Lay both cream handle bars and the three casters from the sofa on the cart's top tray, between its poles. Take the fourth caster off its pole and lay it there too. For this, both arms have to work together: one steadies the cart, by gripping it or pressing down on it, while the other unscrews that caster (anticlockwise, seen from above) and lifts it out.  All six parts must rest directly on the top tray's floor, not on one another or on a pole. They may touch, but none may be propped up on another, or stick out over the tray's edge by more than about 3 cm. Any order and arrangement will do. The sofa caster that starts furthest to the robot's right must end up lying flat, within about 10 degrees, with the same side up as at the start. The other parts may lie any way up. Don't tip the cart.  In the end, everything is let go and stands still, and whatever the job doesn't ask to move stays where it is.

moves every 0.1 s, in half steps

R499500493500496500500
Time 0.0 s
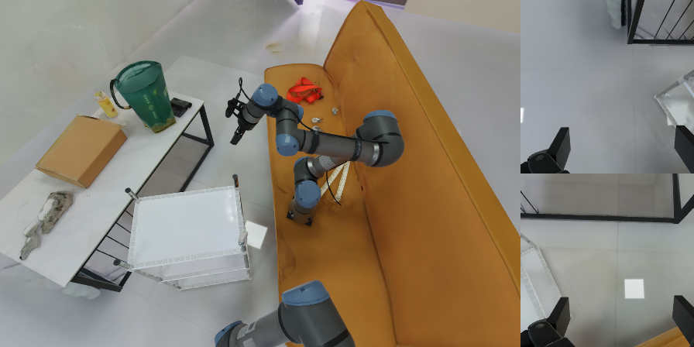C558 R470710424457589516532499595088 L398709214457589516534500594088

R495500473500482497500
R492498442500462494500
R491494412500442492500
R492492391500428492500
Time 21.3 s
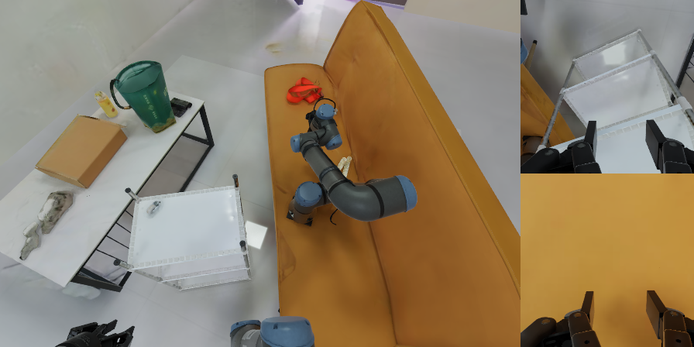C558 R569771462496597522600503503048 L412685244509594532403500526045

R666572436497574497500
R645566426497570497500
R624558422499564499500
R602550421499554499500
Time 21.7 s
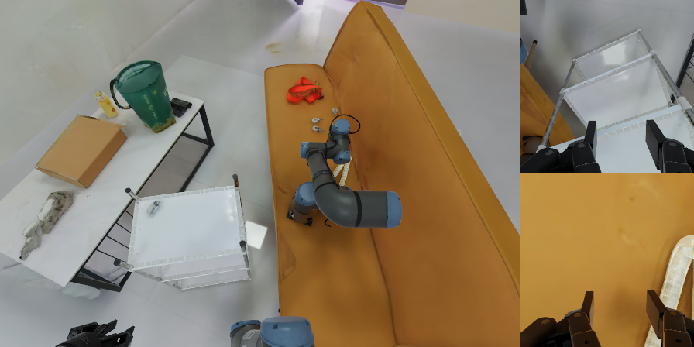C558 R595783449507598520592501461048 L412685244509594532403500526045

R583542427499546499500
R563534438499536499500
R545524454499528499500
R525516471499516499500
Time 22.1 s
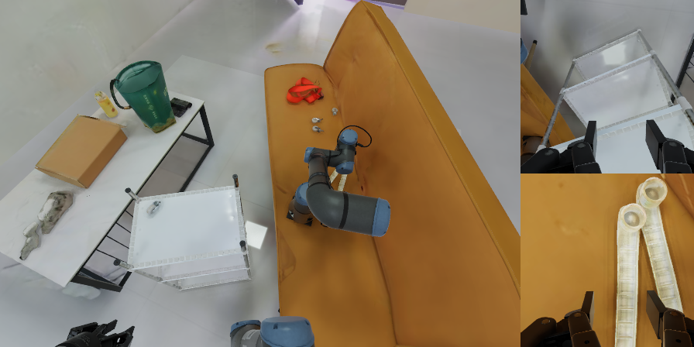C558 R606788439512598517582500442048 L412685244509594532403500526045

R510508487499508499500
R501504496
hold
hold
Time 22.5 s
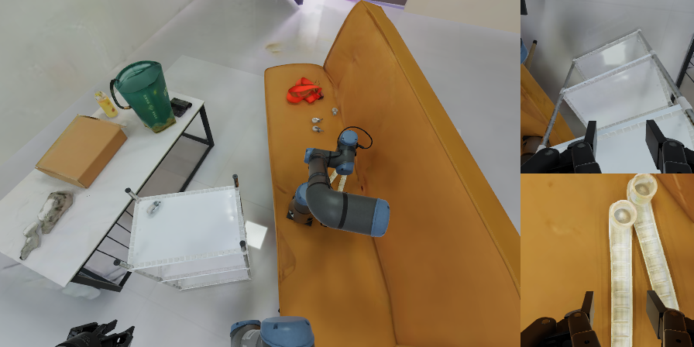C558 R607789438513598516580500440048 L412685244509594532403500526045

hold
R497506492497500503500
R494512483494500506500
R490518476492500509500
R490518476490498507500
R490520476492498506500
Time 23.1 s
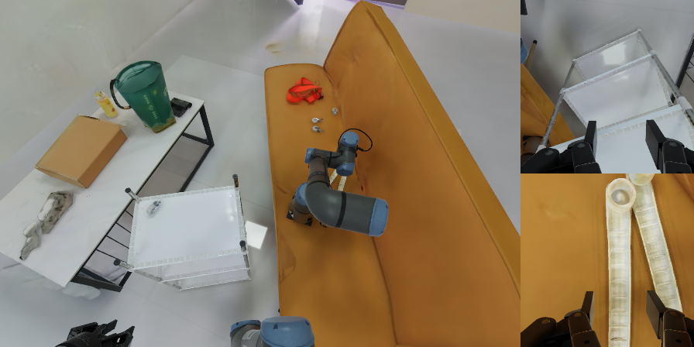C558 R605792434508599512580500441048 L412685244509594532403500526045

R491522477492500506500
R491526483492500506500
R493526487490500507500
R496528493490500507500
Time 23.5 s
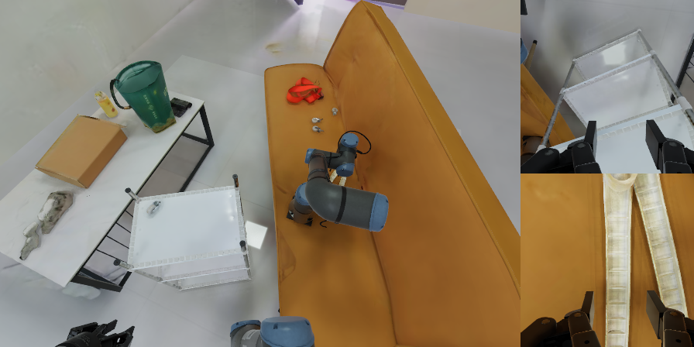C558 R604796431505600506581500441048 L412685244509594532403500526045

R497528494490500507500
R499530499490500507500
R499530499492500506500
R501530501496500504500
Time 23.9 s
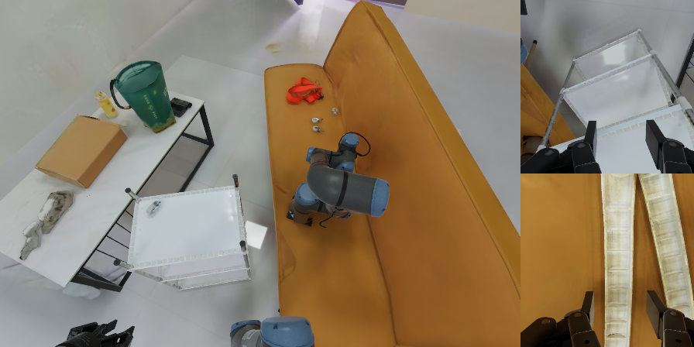C558 R603802430501600500580500441048 L412685244509594532403500526045

R501526501
R500518500
R499516499
R499518499
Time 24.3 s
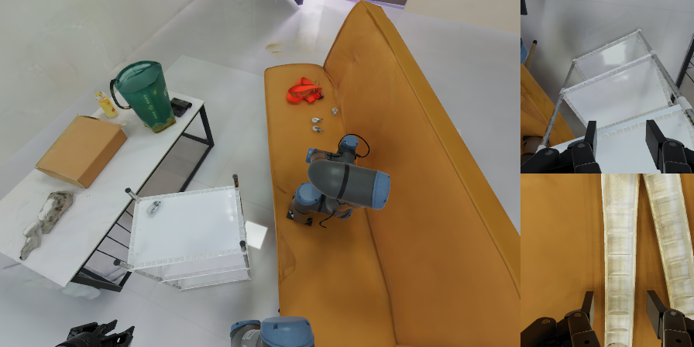C558 R604805430500600500581500441048 L412685244509594532403500526045

R499522499
R500512500499500501460
R500504500499500501460
R500498500500500500460
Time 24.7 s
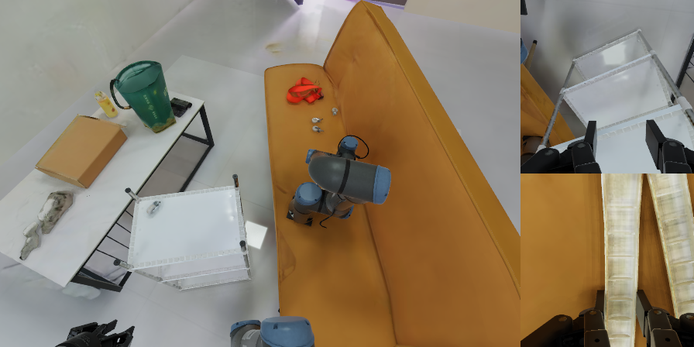C558 R603807430500600500581500441028 L412685244509594532403500526045

R500500500500500500471
R500498500500500500473
R500498500500500500473
R500488500500500500473
